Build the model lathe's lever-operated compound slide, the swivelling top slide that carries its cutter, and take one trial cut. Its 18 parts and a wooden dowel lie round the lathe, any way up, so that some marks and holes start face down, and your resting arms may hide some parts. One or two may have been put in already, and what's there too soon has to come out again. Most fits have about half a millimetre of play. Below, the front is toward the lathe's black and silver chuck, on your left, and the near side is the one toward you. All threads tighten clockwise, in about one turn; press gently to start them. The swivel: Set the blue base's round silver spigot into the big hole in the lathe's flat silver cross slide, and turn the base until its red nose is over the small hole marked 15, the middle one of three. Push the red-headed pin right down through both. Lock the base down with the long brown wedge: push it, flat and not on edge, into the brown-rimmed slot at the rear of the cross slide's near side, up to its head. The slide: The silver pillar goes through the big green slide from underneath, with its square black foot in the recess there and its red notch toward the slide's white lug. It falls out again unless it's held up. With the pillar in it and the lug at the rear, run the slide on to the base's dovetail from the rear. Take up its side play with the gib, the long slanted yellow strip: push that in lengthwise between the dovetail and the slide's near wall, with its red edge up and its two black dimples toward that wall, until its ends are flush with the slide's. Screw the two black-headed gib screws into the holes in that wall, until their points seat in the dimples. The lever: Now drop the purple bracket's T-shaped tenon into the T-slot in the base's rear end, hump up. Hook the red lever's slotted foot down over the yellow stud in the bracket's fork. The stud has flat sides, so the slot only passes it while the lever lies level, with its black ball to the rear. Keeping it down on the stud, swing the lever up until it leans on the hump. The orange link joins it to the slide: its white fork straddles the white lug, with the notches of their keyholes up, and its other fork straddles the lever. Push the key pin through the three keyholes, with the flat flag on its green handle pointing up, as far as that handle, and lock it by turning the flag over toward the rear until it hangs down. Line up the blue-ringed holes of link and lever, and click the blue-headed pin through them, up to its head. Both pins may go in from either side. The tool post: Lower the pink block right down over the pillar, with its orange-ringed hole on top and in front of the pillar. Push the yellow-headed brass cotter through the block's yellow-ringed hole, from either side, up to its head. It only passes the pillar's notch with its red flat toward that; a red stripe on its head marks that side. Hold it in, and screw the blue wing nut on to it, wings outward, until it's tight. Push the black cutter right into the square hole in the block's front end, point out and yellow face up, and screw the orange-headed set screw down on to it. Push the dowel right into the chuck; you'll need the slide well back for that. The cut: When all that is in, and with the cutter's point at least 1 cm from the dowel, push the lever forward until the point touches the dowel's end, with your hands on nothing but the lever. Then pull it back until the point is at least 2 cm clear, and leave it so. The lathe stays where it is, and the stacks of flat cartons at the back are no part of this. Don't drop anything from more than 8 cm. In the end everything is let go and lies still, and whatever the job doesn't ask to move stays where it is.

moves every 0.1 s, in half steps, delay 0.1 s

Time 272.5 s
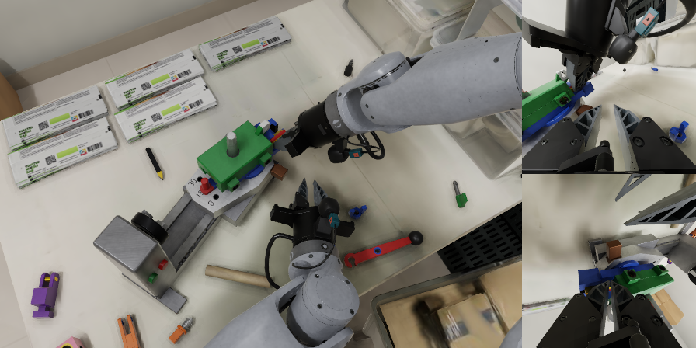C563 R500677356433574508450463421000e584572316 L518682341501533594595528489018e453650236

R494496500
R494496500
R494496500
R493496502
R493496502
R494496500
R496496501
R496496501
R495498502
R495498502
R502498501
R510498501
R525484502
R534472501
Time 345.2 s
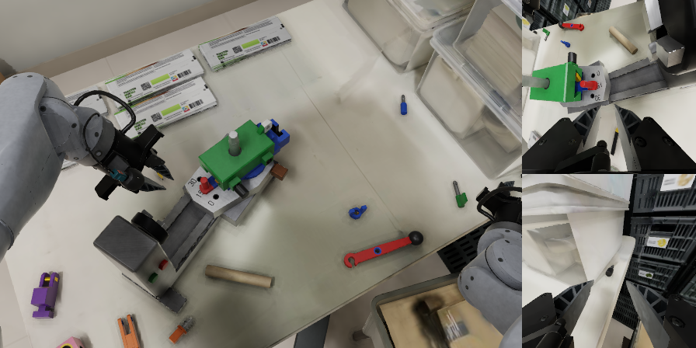C563 R621689340558538572577504436052e612629230 L455677338549587504433541438020e428596261

R514506507499500496500
R513506506
R509504505499500496500
R507504505
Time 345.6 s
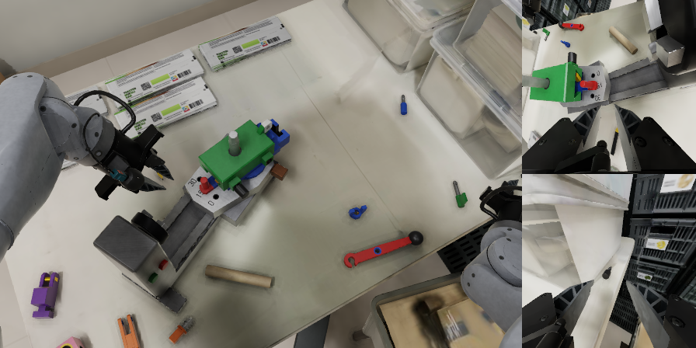C563 R624691342559537572577502436052e612630232 L455677338549587504433541438020e428596261

R509504505e494508500
R509504505501500496500e494508500
R508502501
R503502499
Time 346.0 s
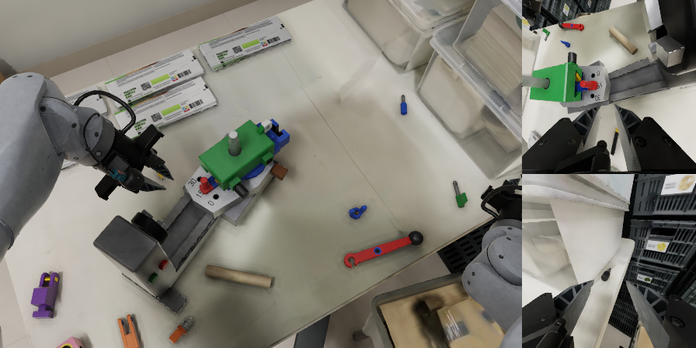C563 R625691343559535572577500436052e612631232 L455677338549587504433541438020e428596261

hold
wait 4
R509510510
R517520519497500501500
R517522523
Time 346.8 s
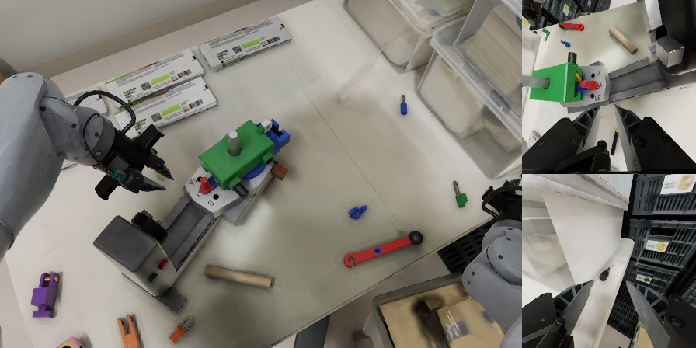C563 R627693343560535572577500436052e611632233 L455677338549587504433541438020e428596261

R517520525
R516518522
R516512522
R512510521
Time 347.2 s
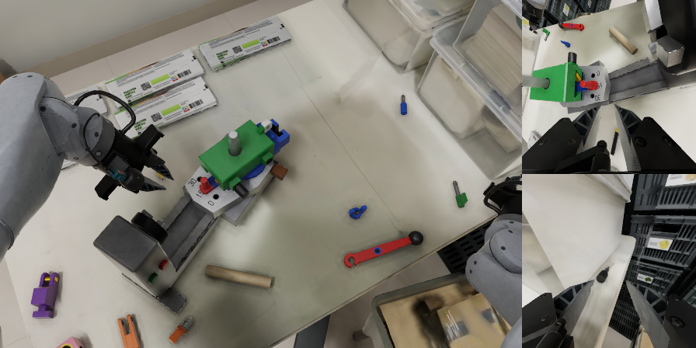C563 R630697348560536572577500436052e611634237 L455677338549587504433541438020e428596261

R511508517
R508506513
R506502508
R504502508
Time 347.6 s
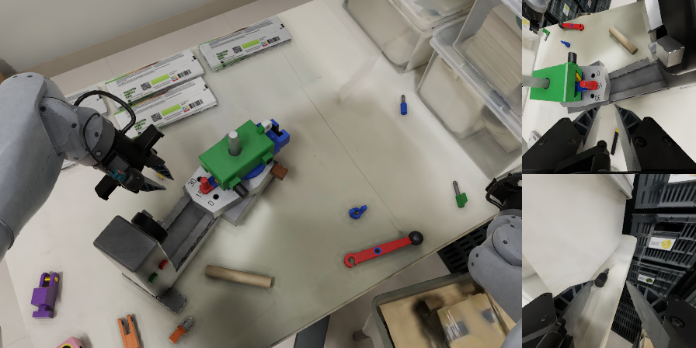C563 R632699350560536572577500436052e610635239 L455677338549587504433541438020e428596261

R503504510
R505504510
R505504510
R506504508
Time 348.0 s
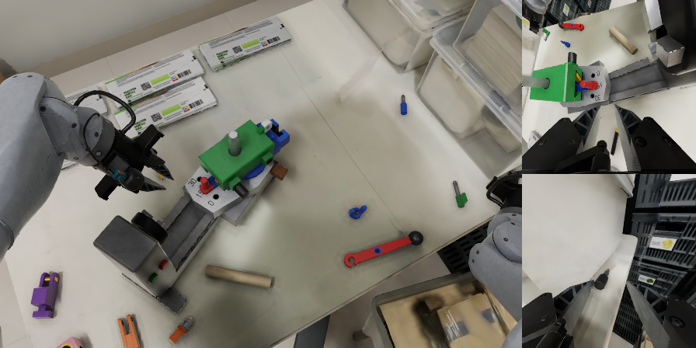C563 R633700352560536572577500436052e610635240 L455677338549587504433541438020e428596261

R502502507
hold
hold
hold
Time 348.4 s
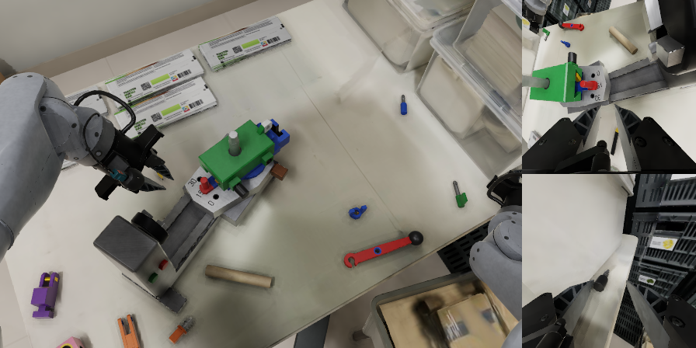C563 R634700352560536572577500436052e610635241 L455677338549587504433541438020e428596261

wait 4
R500500500500498500460
R500500500500498500460
R501500498500500500462
R501500496500500500481
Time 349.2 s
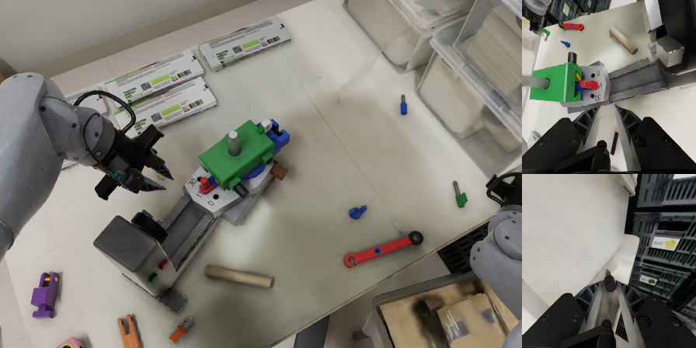C563 R633700353559536572578500437018e610635241 L455677338549587504433541438020e428596261

R501500496500500500483
R503500499500500500483
R503500499500502500483
hold
hold
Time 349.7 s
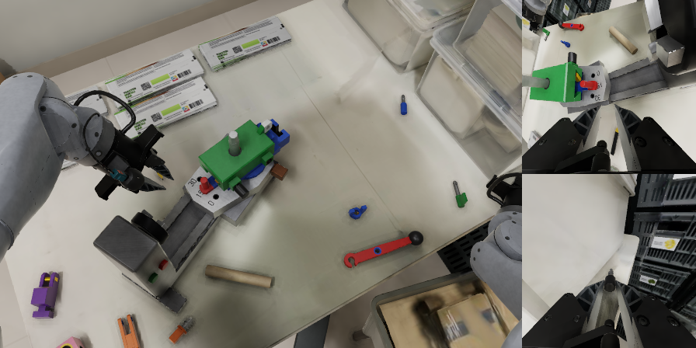C563 R634700353559536572578500437017e610635241 L455677338549587504433541438020e428595261

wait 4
R489488488 L522480499501500498506
R479476476 L545460499503500499506
R482480479 L538462501
R481476474500496494490 L539462499503502497500
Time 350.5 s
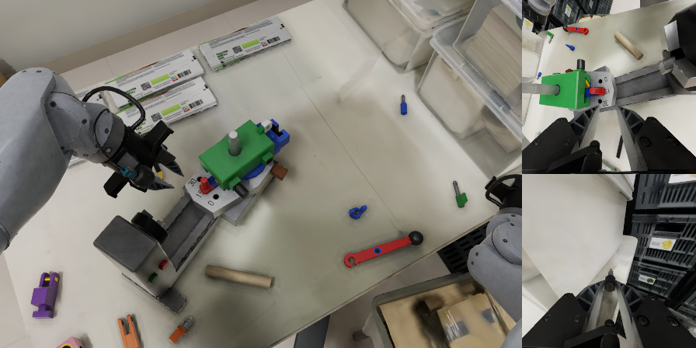C563 R631697350559536572577501436017e611634239 L461673338550587505433541438025e426592260

R473466469500494487490 L546458497503500497500
R471470469500494489490 L547456497
R466474469499490485490 L549460498504500499500
R464470469500488477490 L556462498505500498500
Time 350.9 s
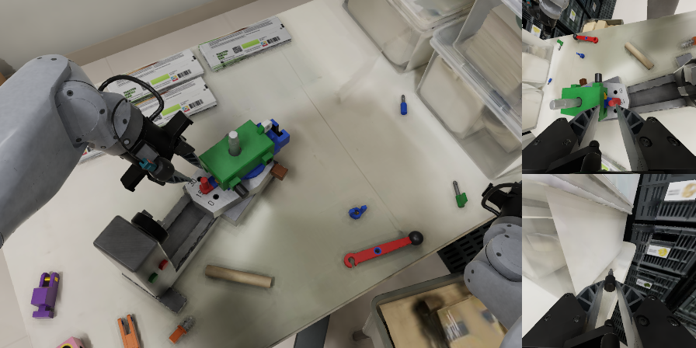C563 R626691345560530574579494439017e612631234 L470666337551586506434543439026e425588259

R468476470501490479490 L554464498
R467474472501490479490 L558476497505500498500
R464470470500488477490 L569484497
R465476473499488478490 L566490493503502499500
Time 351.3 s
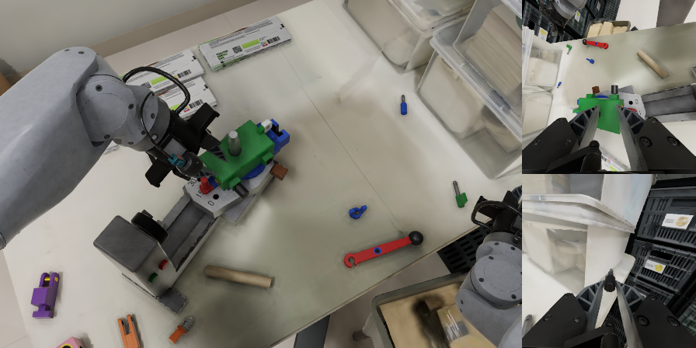C563 R620684340558519579581481445017e613628231 L481660337552585509435546440026e425585259

R465476473499490478490 L569500497505504498500
R464472470500488477490 L578510495505504498500
R467474474501488479490 L574514494
R467476472499490478490e490496469 L570524495503504499500
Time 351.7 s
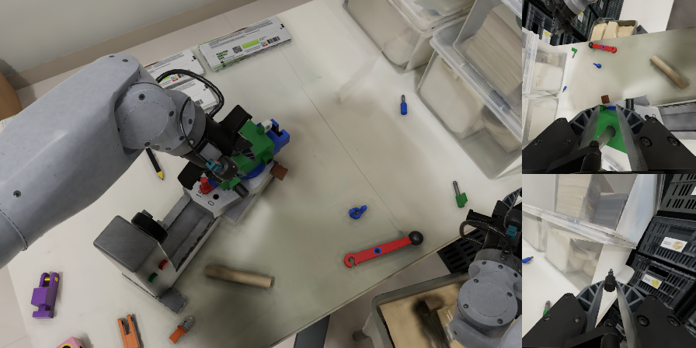C563 R613678335554509584581468451017e614626228 L493661337553584512435549441026e427585261

R462470470500488475490e485498463 L568536498
R470476470500492481490 L561538496
R464474469500490477490 L535522495
R452464466502486469490 L513508498
